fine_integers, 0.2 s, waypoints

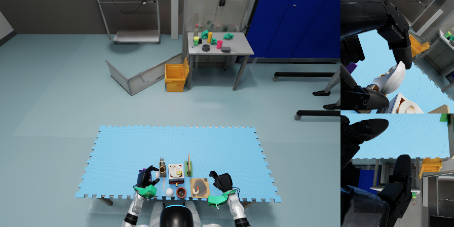R 276 -216 188, 46 25 -85, 74 42 52, 39, tips -3 59 135, -5 105 133, -43 38 56. L 302 106 203, 39 -75 -53, -85 -8 -52, 41, tips 9 -62 134, 7 -109 136, -38 -38 67. Camera -45 6 1182, 64 2 -77, -1 -100 -3
27569,-21564,18792,14021,24056,6748,3880,-346,5855,13517,-471,10528,13341,-4281,3841,5623,30193,10581,20301,16535,-19724,13973,4063,907,-6213,13416,667,-10860,13581,-3751,-3762,6651

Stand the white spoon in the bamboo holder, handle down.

27578,-21557,18801,14029,24053,6740,4483,-345,5862,13516,-470,10527,13340,-4281,3842,5621,32819,10473,21562,18547,-15705,14716,0,899,-6164,13423,653,-10916,13593,-3751,-3762,6649
